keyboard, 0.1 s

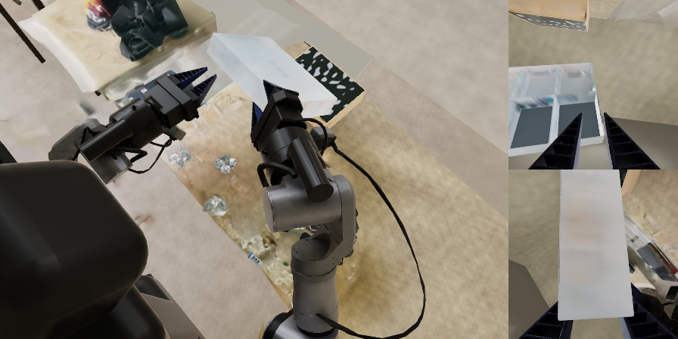R 14 684 412, -16 44 88, -39 79 -47, 46. L -100 767 510, 72 15 67, -69 14 71, 29. Camera 958, 0 94 35, 100 0 0

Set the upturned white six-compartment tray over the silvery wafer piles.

R> f2 i2 l1 x46 L> a12 f1 w11 q1 j1
